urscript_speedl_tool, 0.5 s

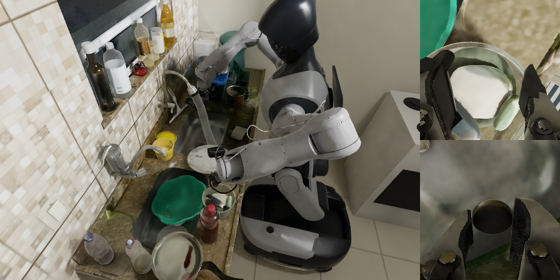R -50 931 1185, -12 99 -10, -70 -2 72, 29. L 54 848 612, -12 89 45, 97 1 24, 45. Camera 1129, 1 71 71, 100 -1 0

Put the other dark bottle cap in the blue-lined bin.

speedl(in_tool([-0.026, 0.031, -0.105, -0.04, 0.05, 0.12]), a=5) # right
rq_move(255) # right
speedl(in_tool([0.049, -0.003, 0.051, -0.04, 0.10, 0.11]), a=5) # left
rq_move(159) # left
